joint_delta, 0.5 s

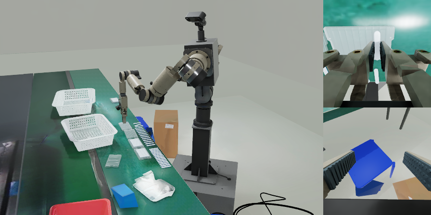R joints 118 -88 69 83 -10 -58 -153, 581 -436 14, 76 -2 -65, -3 -100 -1, 76. L joints -135 -100 134 -71 -21 105 -82, 512 256 31, 0 0 -100, 57 -82 0, 9. Base. Head 50 48. Camera -246 2048 832, 25 -91 -34, -96 -27 0

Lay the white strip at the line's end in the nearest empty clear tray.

L506502503504506491499506 B500500500 E499500
